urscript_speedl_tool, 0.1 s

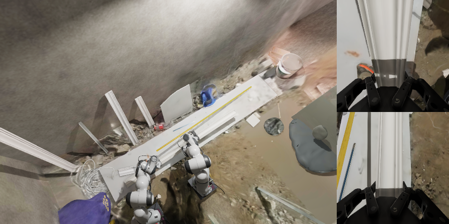R 198 2286 607, 25 96 15, 54 0 -84, 79. L -272 2304 304, -20 97 -13, 53 -1 -85, 79. Camera 2371, -3 92 39, 100 3 0

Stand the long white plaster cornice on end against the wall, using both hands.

speedl(in_tool([0.033, -0.089, -0.110, 0.03, 0.10, -0.08]), a=5) # right
rq_move(145) # right
speedl(in_tool([-0.012, -0.034, -0.056, -0.02, 0.08, -0.12]), a=5) # left
rq_move(143) # left
